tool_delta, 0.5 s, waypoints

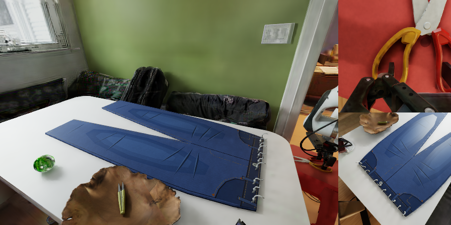R 854 689 718, -1 100 -1, 37 2 93, 70. Camera 452, -1 43 91, 100 3 0

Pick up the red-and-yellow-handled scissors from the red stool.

R500500493500500500466
